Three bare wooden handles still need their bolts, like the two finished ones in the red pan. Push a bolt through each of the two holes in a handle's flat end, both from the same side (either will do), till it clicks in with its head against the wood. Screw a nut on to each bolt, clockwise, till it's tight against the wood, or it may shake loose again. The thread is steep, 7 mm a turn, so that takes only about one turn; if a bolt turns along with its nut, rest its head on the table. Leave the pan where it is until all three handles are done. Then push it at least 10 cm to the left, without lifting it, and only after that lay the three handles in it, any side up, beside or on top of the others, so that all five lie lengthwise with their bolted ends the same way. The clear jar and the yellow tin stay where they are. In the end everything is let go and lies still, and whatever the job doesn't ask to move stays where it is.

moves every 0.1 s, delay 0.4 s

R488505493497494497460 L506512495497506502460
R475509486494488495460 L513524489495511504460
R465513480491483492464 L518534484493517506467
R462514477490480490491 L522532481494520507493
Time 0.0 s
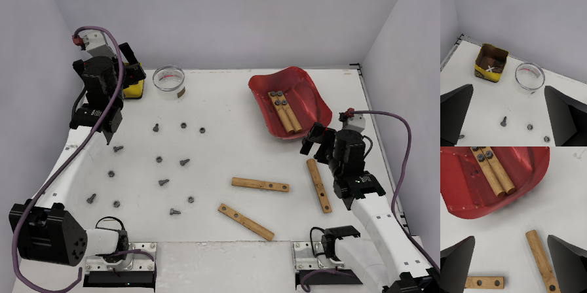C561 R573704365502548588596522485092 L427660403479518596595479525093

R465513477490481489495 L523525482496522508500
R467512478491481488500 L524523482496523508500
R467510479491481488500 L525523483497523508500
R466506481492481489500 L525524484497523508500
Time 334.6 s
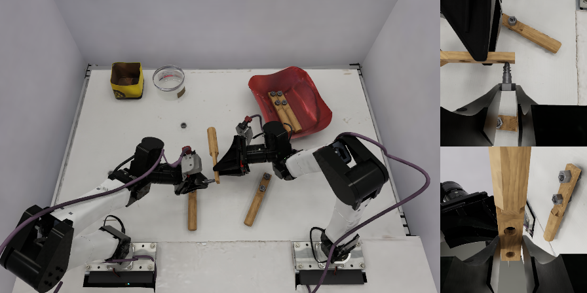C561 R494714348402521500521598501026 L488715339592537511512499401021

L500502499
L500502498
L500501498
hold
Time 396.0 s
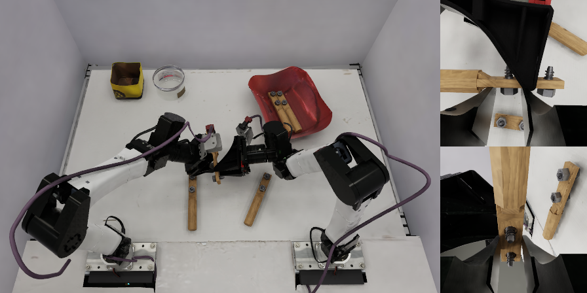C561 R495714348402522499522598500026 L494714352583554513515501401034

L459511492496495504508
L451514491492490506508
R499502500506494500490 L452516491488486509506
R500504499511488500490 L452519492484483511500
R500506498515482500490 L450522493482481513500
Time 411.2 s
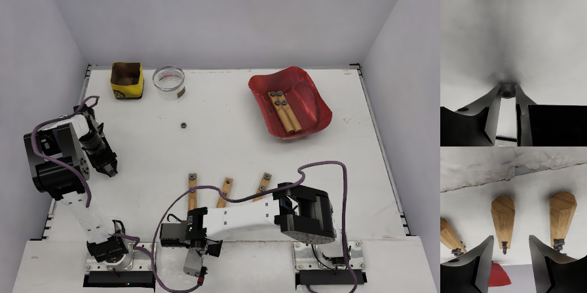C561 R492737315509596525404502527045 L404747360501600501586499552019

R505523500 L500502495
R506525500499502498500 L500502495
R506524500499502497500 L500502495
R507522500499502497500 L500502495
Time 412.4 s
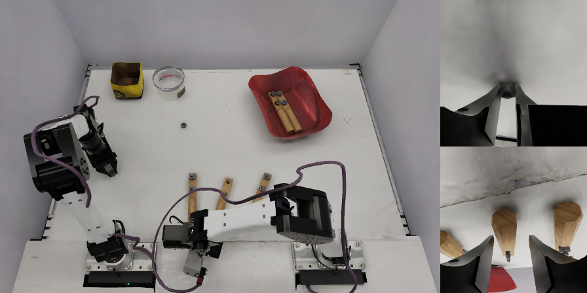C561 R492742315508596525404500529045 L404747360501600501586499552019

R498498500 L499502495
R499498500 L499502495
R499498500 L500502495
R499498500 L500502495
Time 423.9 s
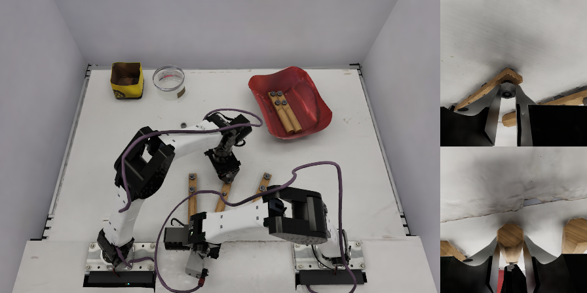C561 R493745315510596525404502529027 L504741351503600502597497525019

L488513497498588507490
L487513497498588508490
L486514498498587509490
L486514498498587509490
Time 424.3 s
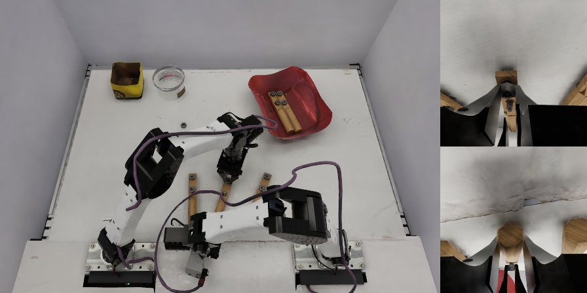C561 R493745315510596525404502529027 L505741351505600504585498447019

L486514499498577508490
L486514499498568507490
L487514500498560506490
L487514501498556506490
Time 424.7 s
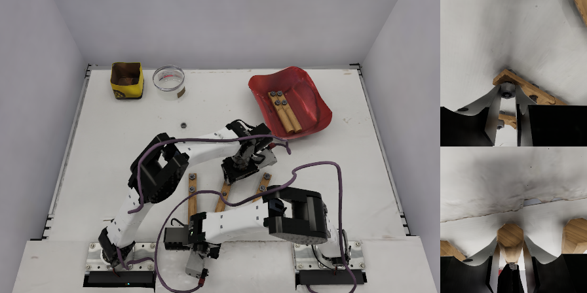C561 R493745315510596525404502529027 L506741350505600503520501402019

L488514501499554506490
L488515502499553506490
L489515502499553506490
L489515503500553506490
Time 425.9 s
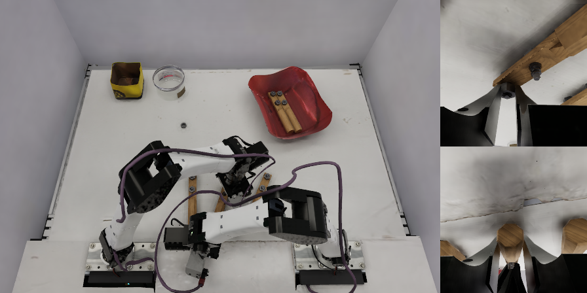C561 R493745315510596525404502529027 L505741347501600499407501464019

L498501501
L499501501
L499501501
L499501501
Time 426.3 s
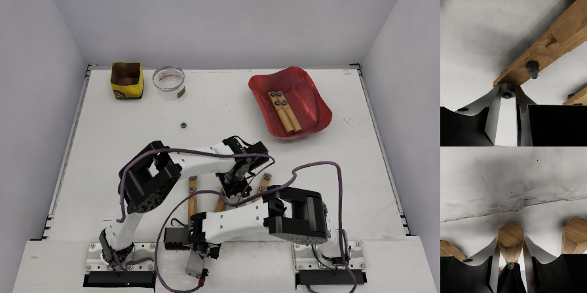C561 R493745315510596525404502529027 L505741347501600499405500468019

L499501501
hold
hold
hold
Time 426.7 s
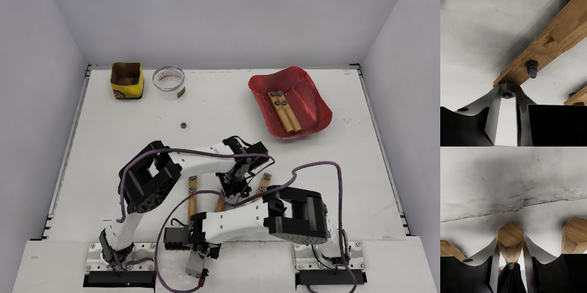C561 R493745315510596525404502529027 L505741347500600498405500470019

hold
hold
hold
hold
hold
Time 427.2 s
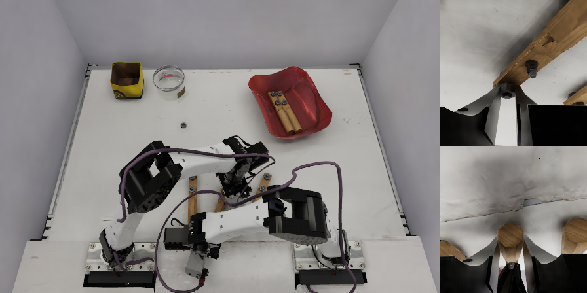C561 R493745315510596525404502529027 L505741347500600498405499470019

L499501501500499500520
L499501501500499500520
L499501501500499500518
L502499499
L503498498
L503498498
L503498498
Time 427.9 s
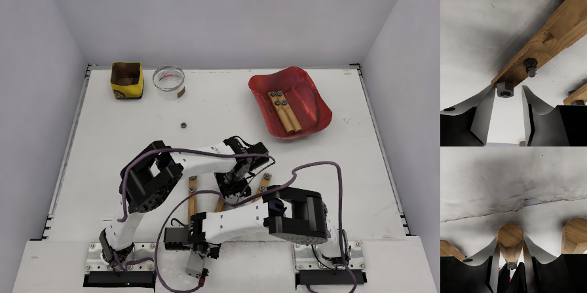C561 R493745315510596525404502529027 L504742348497600500405497470038

L503484498
L503471498
L503473498499492498500
L501479498500485498500
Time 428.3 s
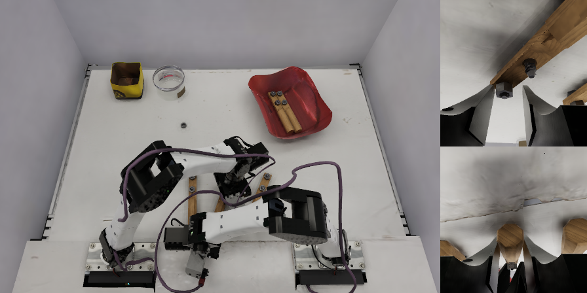C561 R493745315510596525404502529027 L503742348497600500405497469038

L498487497500464498500
L497491496500447499500
L500493498500433499500
L499499497499426499500
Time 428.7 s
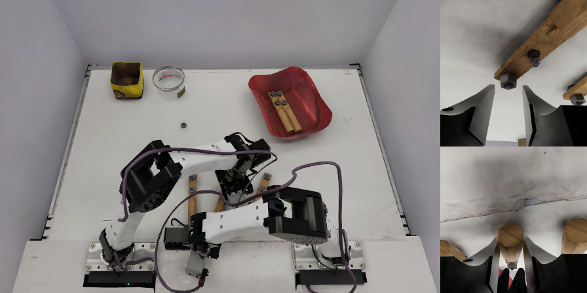C561 R493745315510596525404502529027 L505738349498600499407498464038

L495505495498422501500
L493505493497421501500
L496502493498420501500
L498501494499420500500
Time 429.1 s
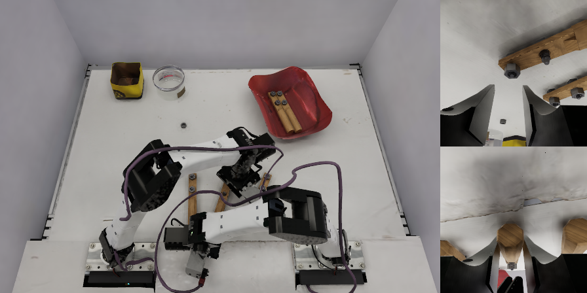C561 R493745315510596525404502529027 L506735350501600501437502422038

L499501494499420500500
L500501494499420500500
L501502495499420500500
L503502496499420500500
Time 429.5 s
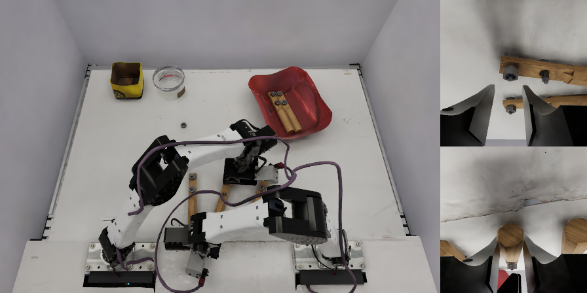C561 R493745315510596525404502529027 L504736350500600501507501400038

L504502497500420500500
L504502497500420500500
L503503496500421500500
L504499498502421499500
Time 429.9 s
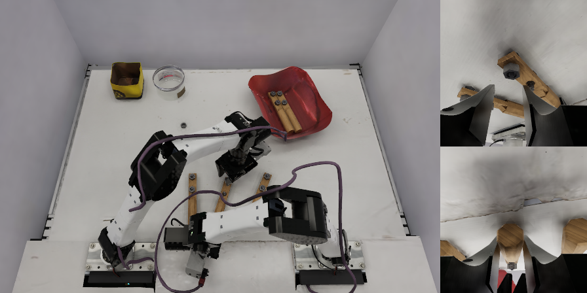C561 R493745315510596525404502529027 L503736350499600500573501432038

L507493502504420498500
L509489506506420498500
L508491508506419498500
L507494508506419499500
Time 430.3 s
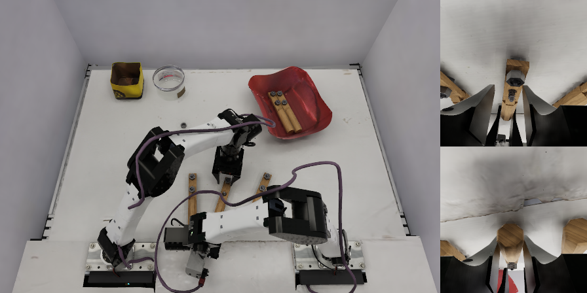C561 R493745315510596525404502529027 L501740348495600495600505500038

L504496507505433499500
L501498508505446499500
L500501508505466499500
L499504506504480499500
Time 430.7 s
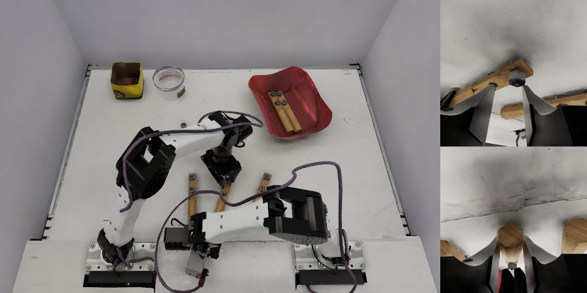C561 R493745315510596525404502529027 L502739347497600495573506568038

L500505505504491499500
L500502504504496499500
L501501504504498499500
L501501504503499500500
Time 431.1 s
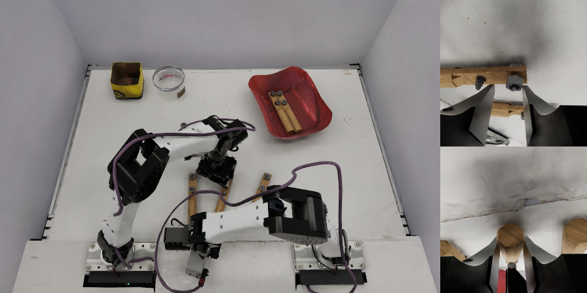C561 R493745315510596525404502529027 L502740348498600495538505592038

L500501503503500500500
L499501502
L499501502
L499501502
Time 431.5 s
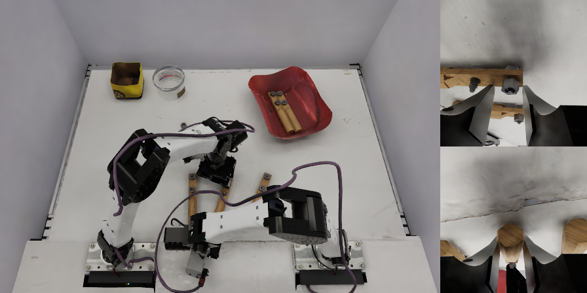C561 R493745315510596525404502529027 L503740349499600496534504594038

L499501502
L498501501
L498501500
L498501499
hold
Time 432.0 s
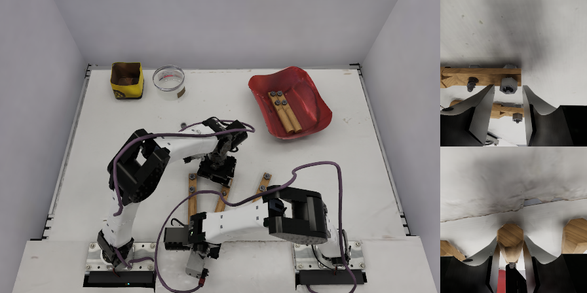C561 R493745315510596525404502529027 L503740350499600497534503594038

L501498500
L501497500
L501497500
L500497500
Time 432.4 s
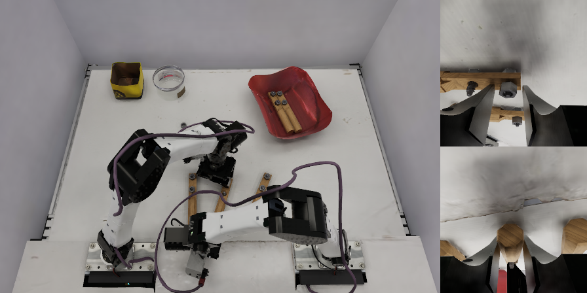C561 R493745315510596525404502529027 L502742350498600498534502594038

L500497500
L500497500
hold
hold
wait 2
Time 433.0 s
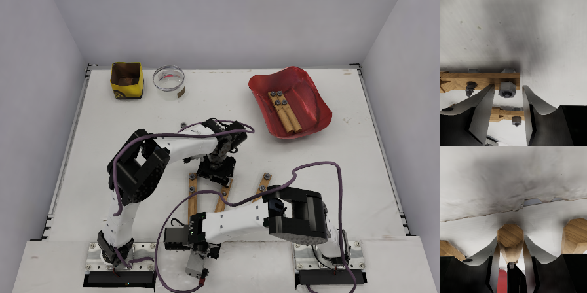C561 R493745315510596525404502529027 L502741350498600499534501594038

L500501499500500500462
L500501499500500500462
L500501499500500500476
L500500500500500500480
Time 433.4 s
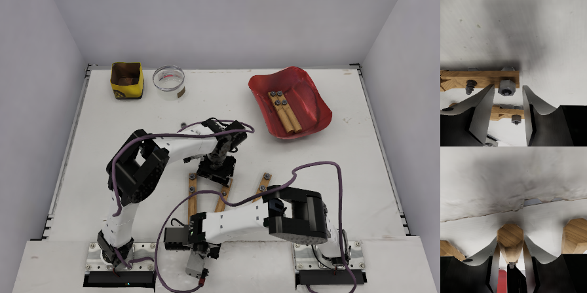C561 R493745315510596525404502529027 L502741350499600499534501594038

L500501500500500500480
L500500500500500500480
L498506498500508500490
L497511496500516500490
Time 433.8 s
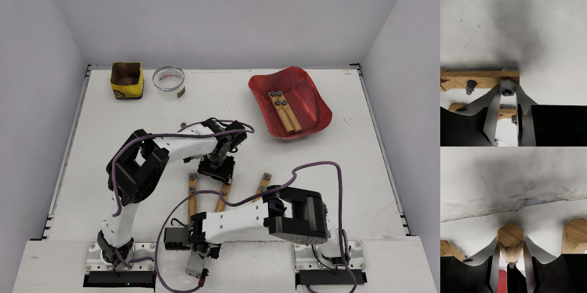C561 R493745315510596525404502529027 L502741350499600499534501594021

L497511497500538501490
L498511497499558501490
L498511496498573502490
L498511496497581503490
L498511496497585504490
L497511495497587504490
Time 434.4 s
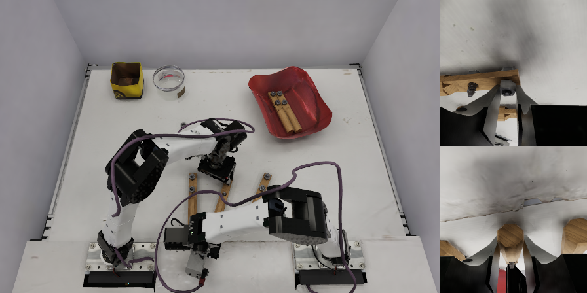C561 R493745315510596525404502529027 L503741350500600502555498583021

L496511496498588504490
L495511495498588504490
L495511496498588504490
L494511496498588505490
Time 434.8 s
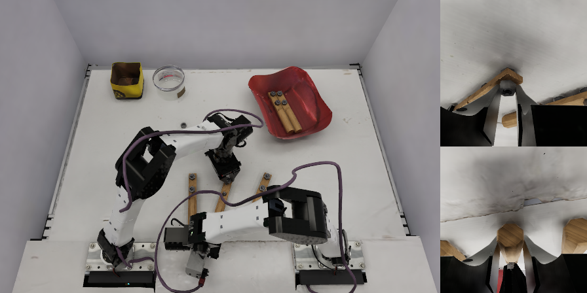C561 R493745315510596525404502529027 L504741351501600503597498525021

L494511496497584506490
L494511496497580506490
L493511497497571506490
L493511497497564506490
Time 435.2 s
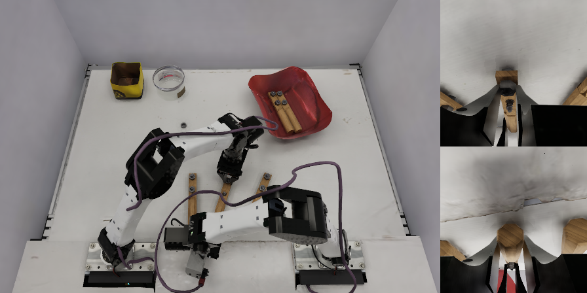C561 R493745315510596525404502529027 L505741351503600504585499448021

L493511497497558506490
L493511496497556506490
L493511497497555505490
L493511497498554505490
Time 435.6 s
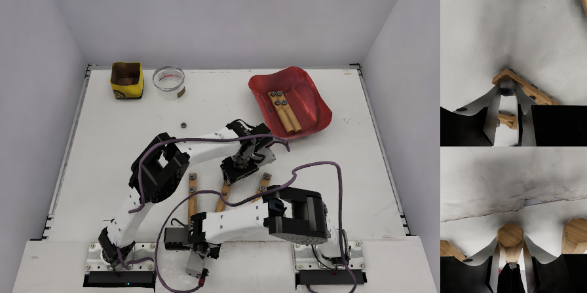C561 R493745315510596525404502529027 L506741350504600503533502406021

L493511497498553504490
L494511497498553504490
L493511497498554505490
L492511498498555506490
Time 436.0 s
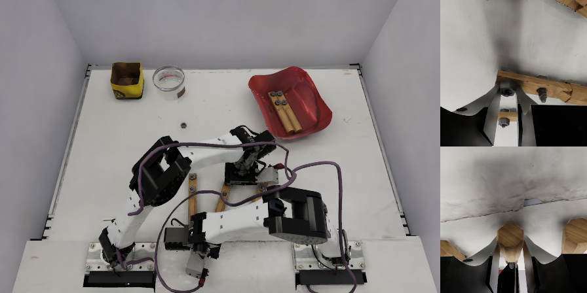C561 R493745315510596525404502529027 L506741349503600502483503402021

L500500500500500500490
L500500500500500500490
L501500499500494500490
hold
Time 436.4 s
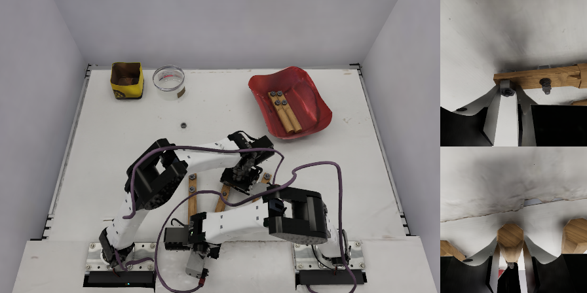C561 R493745315510596525404502529027 L506741348504600501442503419021

hold
L500500500499499500515
L500501501499499500515
L500501500499499500514
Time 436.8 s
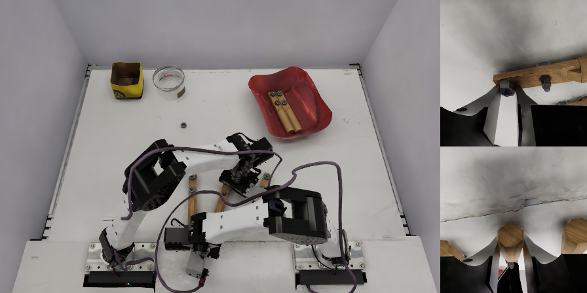C561 R493745315510596526404502529027 L505741349504600502441504420021

hold
hold
hold
hold
L502488501
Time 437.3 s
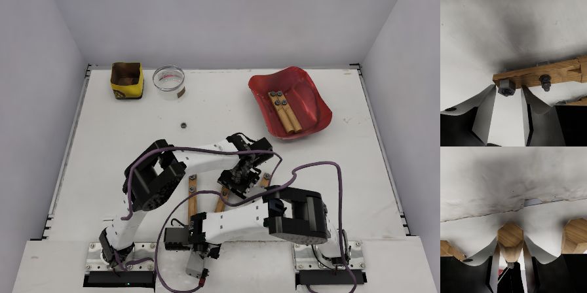C561 R493745315510596526404502529027 L505741349504600502441504419034

L502475501
L502464501500500500509
L501458500500500499509
L498467498499479499506
L497476497498459499500
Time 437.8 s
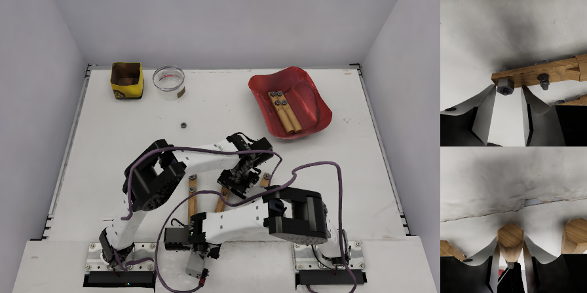C561 R493745315510596526404502529027 L505740349503600502441503419034

L497486497497441498500
L496495498496432499500
L495504497494427500500
L495509496493425500500
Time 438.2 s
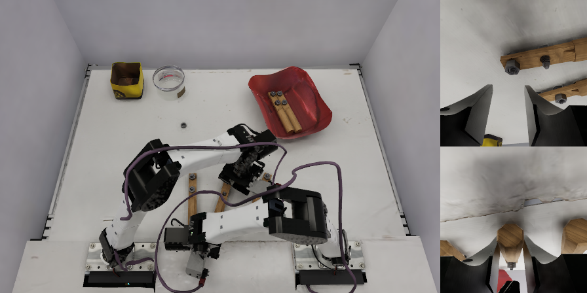C561 R493745315510596526404502529027 L507730349504600502451504413043

L497508495494424500500
L500506495495424499500
L503504497495424498500
L504505498495424498500
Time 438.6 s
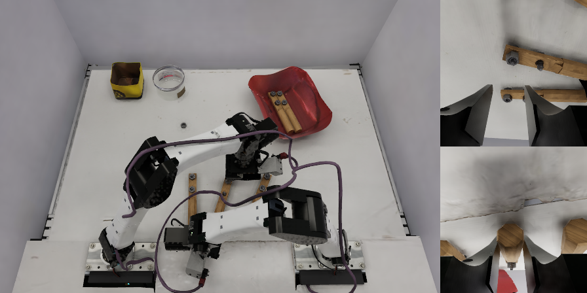C561 R493745315510596526404502529027 L506728350505600504514503401043

L504505499495423498500
L504505498496423498500
L503505497496423498500
L504501498497424497500
